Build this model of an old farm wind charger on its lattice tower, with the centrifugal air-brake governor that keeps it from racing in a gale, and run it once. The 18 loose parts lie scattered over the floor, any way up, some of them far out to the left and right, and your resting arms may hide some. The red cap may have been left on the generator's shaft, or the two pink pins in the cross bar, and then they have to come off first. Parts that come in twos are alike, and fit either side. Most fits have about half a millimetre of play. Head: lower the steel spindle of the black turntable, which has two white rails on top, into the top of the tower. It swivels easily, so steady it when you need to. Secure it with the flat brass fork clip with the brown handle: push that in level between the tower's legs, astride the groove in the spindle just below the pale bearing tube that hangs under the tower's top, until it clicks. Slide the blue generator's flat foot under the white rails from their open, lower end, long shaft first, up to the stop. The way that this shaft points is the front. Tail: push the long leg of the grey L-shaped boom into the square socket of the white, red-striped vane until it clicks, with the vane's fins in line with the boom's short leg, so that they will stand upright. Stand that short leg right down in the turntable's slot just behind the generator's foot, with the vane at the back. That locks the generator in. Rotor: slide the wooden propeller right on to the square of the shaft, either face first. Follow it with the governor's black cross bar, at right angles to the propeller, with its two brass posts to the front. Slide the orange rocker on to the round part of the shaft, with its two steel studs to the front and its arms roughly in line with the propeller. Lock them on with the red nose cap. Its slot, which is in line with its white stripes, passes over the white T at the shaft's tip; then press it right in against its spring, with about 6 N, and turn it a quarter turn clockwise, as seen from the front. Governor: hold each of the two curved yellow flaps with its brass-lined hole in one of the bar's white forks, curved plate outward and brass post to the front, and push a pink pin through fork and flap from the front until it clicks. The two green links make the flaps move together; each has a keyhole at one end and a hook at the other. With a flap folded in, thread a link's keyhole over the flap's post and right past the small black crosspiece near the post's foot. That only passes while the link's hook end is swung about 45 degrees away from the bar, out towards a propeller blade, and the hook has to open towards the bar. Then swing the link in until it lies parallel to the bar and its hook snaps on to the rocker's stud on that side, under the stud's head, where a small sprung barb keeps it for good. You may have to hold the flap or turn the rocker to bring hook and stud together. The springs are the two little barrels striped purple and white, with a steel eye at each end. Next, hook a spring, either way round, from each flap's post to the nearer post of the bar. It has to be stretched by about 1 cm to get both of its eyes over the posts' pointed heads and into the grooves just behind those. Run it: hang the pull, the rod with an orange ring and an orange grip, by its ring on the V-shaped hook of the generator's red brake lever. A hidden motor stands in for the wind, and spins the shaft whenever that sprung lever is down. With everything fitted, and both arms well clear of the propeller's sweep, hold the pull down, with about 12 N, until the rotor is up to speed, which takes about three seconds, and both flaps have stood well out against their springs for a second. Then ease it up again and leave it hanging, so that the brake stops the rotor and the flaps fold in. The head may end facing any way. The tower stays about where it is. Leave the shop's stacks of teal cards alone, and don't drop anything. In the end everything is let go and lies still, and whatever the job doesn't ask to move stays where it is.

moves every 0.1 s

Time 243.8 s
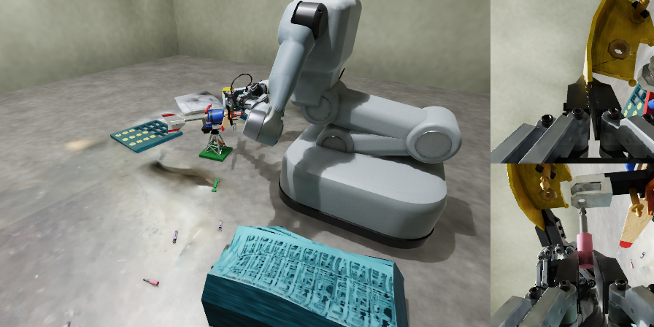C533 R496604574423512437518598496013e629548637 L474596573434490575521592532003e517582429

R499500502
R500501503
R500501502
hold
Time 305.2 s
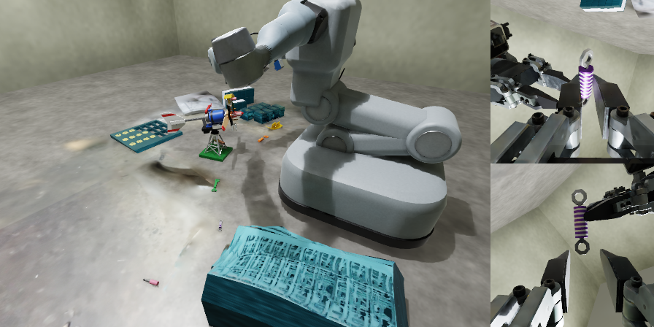C533 R493558567420506440547443433027e641542634 L492563561513531594403524506011e498528402

R492501496
R493501496
R494502497
R494502498
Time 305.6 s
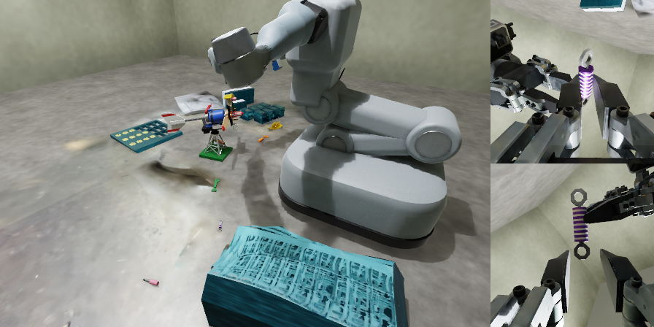C533 R491558565420506440547443433027e639547633 L492563561513531594403524506011e498528402

R495502498
R496501499
R497501499
R498501500500501499473
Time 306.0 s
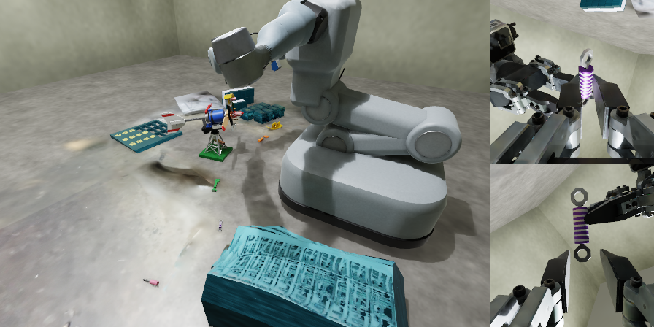C533 R490558565420506440546443433022e637549633 L492563561513531594403524506011e498528402

R498502500500501499473
R500500499500500500483
R500500499500500500487
R500500499500500500487
R500500499500500500487
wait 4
L501500501500500500514
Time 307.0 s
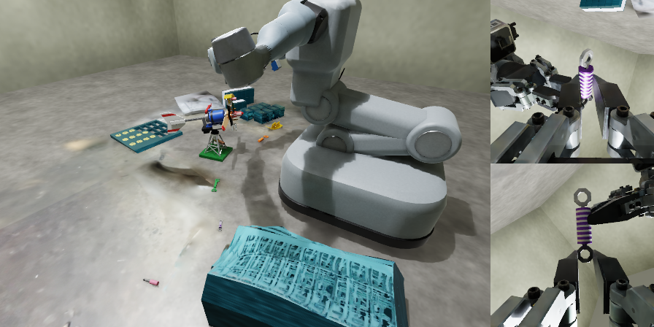C533 R490558565420507441546442432014e637549633 L492563561513531594403524506011e498528402

L501500501500500500509
L501500500500500500506
hold
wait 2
L498497488
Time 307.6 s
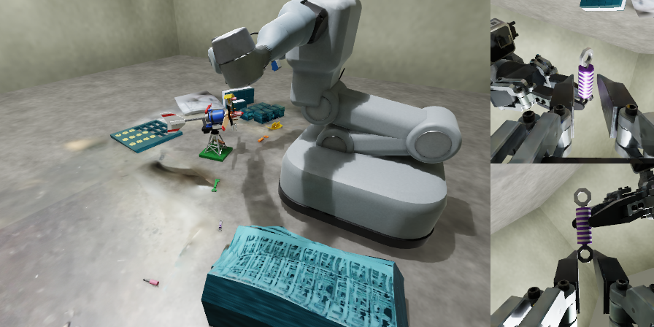C533 R490558564420506440546442432014e637549633 L492562560513530594403523506019e498527401

L497494477
L494509476500500498500
L493525480500500496500
L491532482499499496500
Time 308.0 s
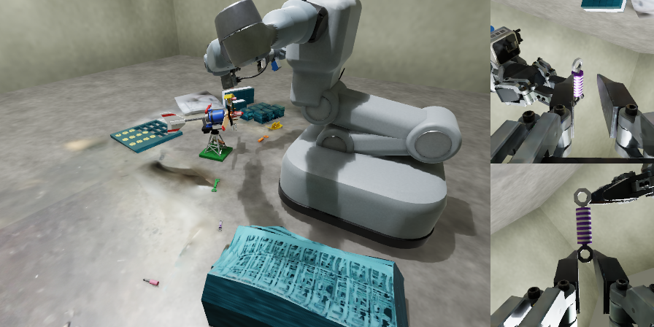C533 R490558564420506440546442432014e637549633 L489566552514529595404526507019e501516398

L491533485499499496500
L491535488499499495500
L490537489500499495500
L491537489500499495500
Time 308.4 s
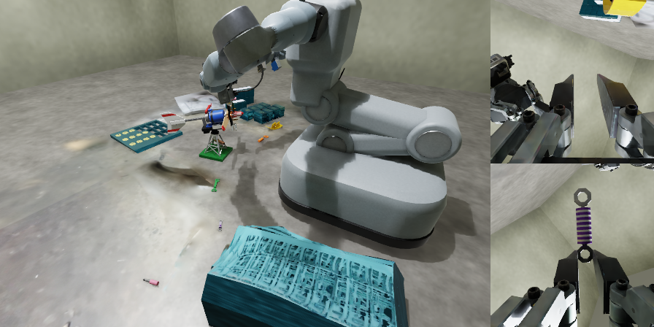C533 R490558564420506440546442432014e637549633 L487577548515528595405530506019e501519398

L491538489499499495500
L491537489500500495500
L490537489500499495500
L489538488500499495500
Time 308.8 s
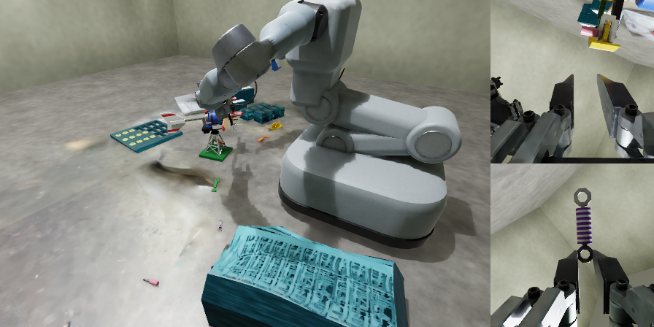C533 R490558564420506440546442432014e637549633 L483591544517527595407536506019e501527399

L491537488500499495500
L490538488499499496500
L491538489500499496500
L491537489500499495500
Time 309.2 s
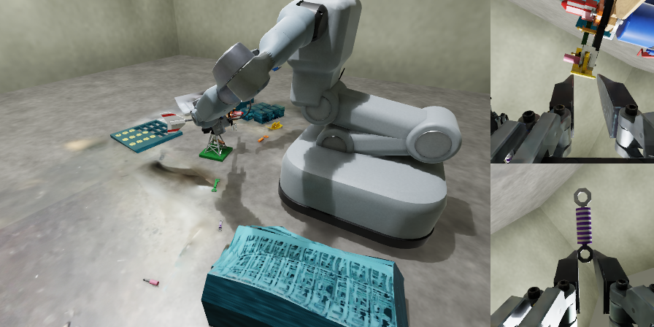C533 R490558564420506440546442432014e637549633 L480607540518525595410543506019e501536402

L492537488499499495500
L491533489500499496500
L493528491500499497500
L494523493
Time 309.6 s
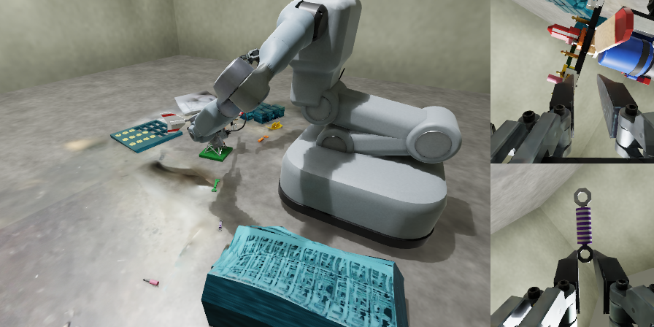C533 R490558564420506440546442432014e637549633 L477618536519524595412547505019e502544405

L496516495500500498500
L497513496
L496511497
L497509497500500499500
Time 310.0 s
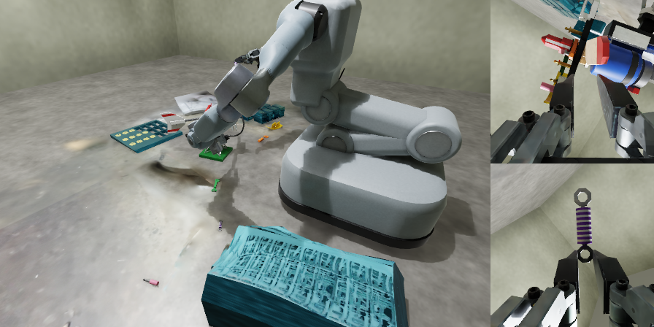C533 R490558564420506440546442432014e637549633 L476623534519524595413549505019e502547406

L498508498
L497507498
L498507498500500499500
L498507498e504509502
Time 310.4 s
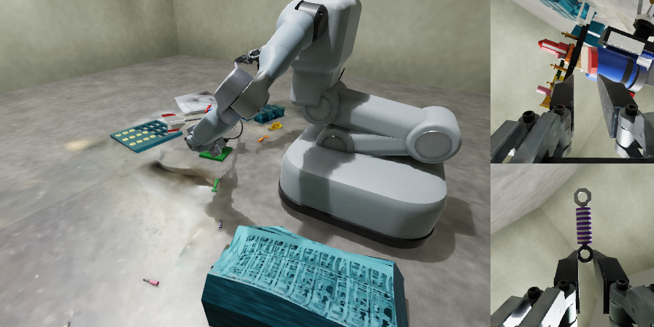C533 R490558564420506440546442432014e637549633 L475626534520524595413550506019e502549407

L499505499e504507502
L499503499
hold
hold
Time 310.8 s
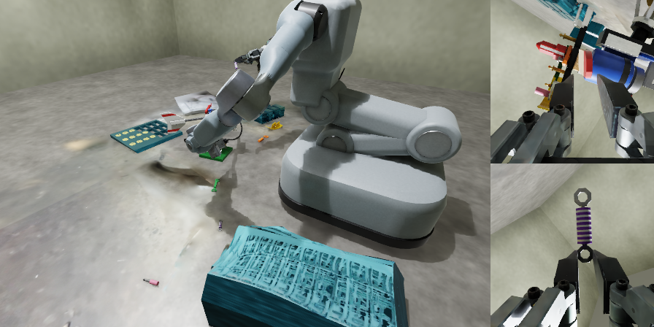C533 R490558564420506440546442432014e637549633 L475627533520524595413550505019e503551408

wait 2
L501503508
L502506515502500500500
L501504515
L501504511
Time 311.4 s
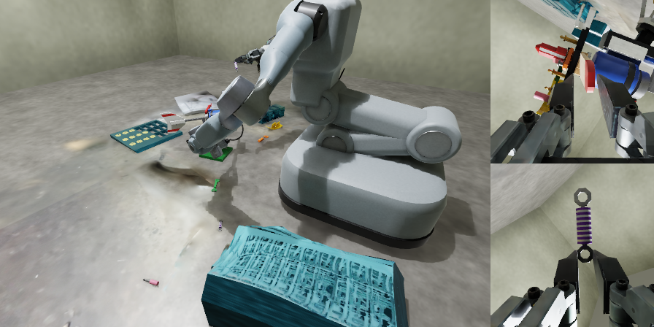C533 R490558564420506440546442432014e637549633 L476629538520522595414550506019e503555410

L499502510
L501502510
L500502508
L501502508
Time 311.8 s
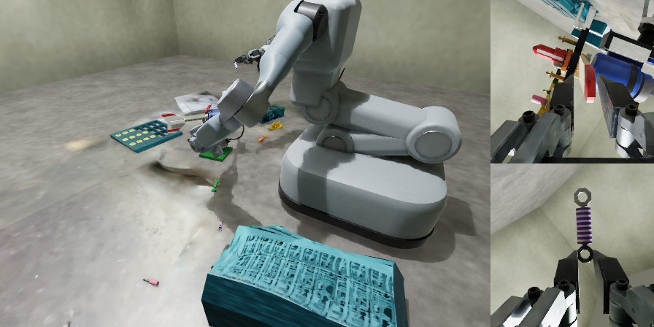C533 R490558564420506440546442432014e637549633 L477629541520522596414550506019e503557412

L500501506
L500501505
L500501505
L500501505
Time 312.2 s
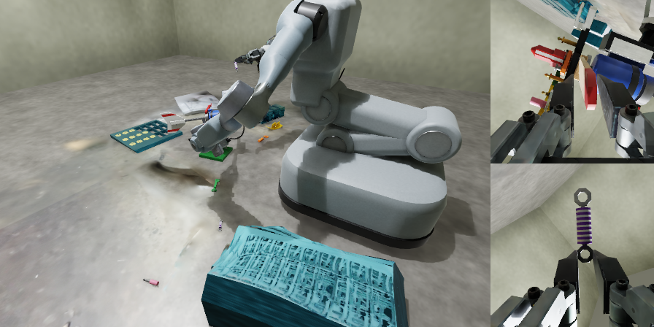C533 R490558564420506440546442432014e637549633 L477630543520522596414550506019e503558413

L500501503
L499501502500500501480
L499501501500500501480
L499500501500500500490
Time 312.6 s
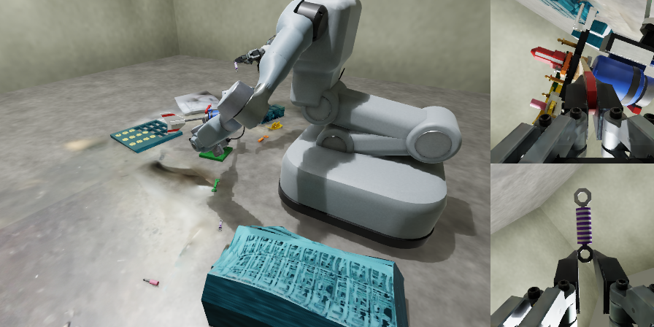C533 R490558564420506440546442432014e638549633 L477630544520522595413549507005e503558413

hold
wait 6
R502510504500503499490
R503521507499507498490
R506531508499510496490
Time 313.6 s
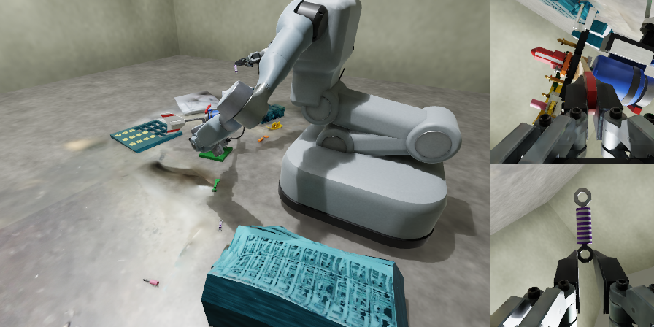C533 R490563567416507447540442429014e640548632 L477630544520522595413550507005e503558413

R508535507498512496490
R508531505498510496490
R508531504498510496490
R507532507498512497490
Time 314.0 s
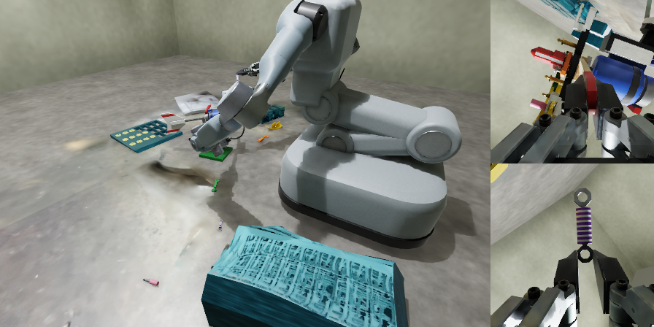C533 R492574571409510460527440425014e645547629 L477630544520522595413550507005e503558413

R507530505497510496490
R507531506498510496490
R506533509498512496490
R507532506497510496490
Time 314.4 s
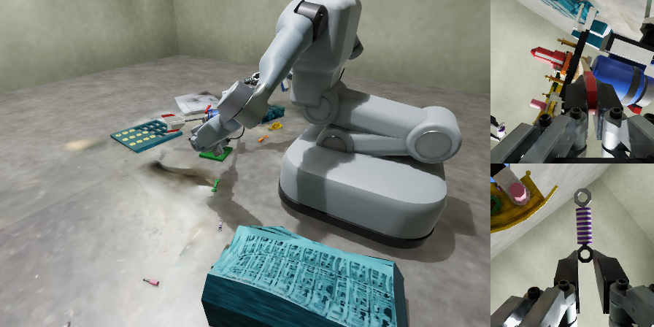C533 R495588575404514476510437423014e648552624 L477630544520522595413550507005e503558413

R507532507498510496490
R507535510499512496490
R507532507498510496490
R505529506498510496490
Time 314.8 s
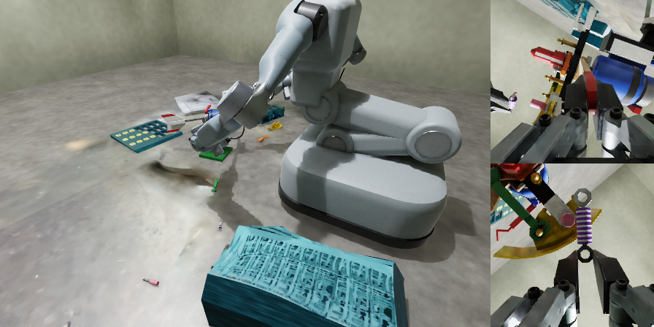C533 R497600580402518491495436424014e651557618 L477630544520522595413550507005e503558413

R503526507498510497490
R504524504498508497490
R503521504499506498490
R502513502499504499490
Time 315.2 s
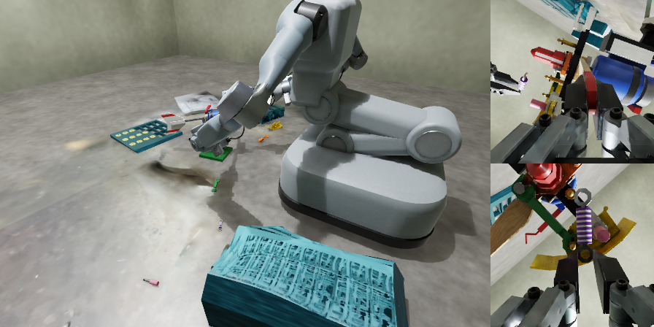C533 R498608582402521501485435426014e651563612 L477630544520522595413550507005e503558413

R497508501
R493504500
R491503501
R492503501
